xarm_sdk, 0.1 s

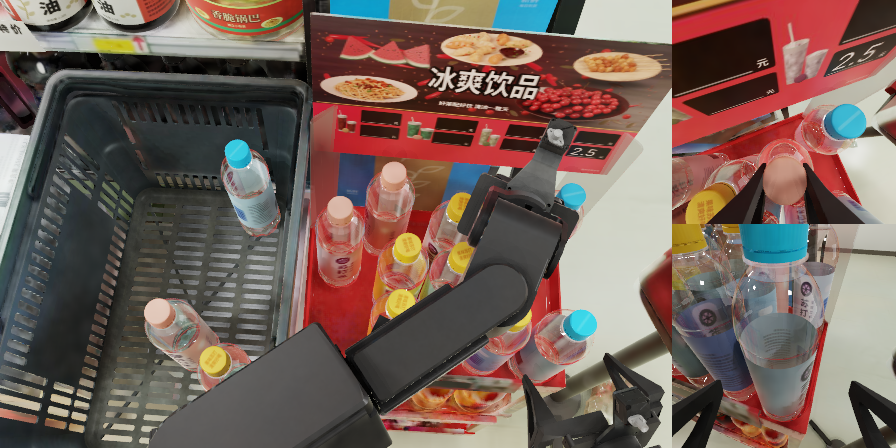R 378 -226 111, 94 1 -34, 1 -100 -1, 99. L 556 -199 215, 48 -40 -78, -64 -76 0, 28. Camera 309 70 870, 39 -10 -92, -24 -97 0
right.set_servo_cartesian([377.8, -226.2, 111.0, -178.3, -70.2, -1.2])
right.set_gripper_position(843)
left.set_servo_cartesian([555.9, -199.3, 215.5, -179.9, -38.4, -40.2])
left.set_gripper_position(234)

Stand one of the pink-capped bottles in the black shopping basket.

right.set_gripper_position(841)
left.set_servo_cartesian([554.8, -203.0, 228.6, -180.2, -39.7, -40.5])
left.set_gripper_position(0)
